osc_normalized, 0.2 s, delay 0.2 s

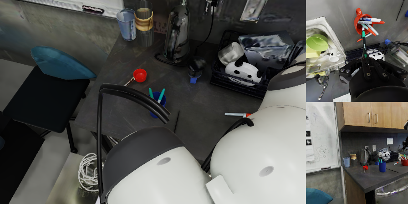R 469 -311 218, 44 17 -88, 18 94 28, 11. Camera 14 -17 836, 47 17 -86, 31 -95 -2

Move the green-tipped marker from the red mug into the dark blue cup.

[-0.004, 0.022, 0.021, -0.004, 0.000, -0.009, 1.00]
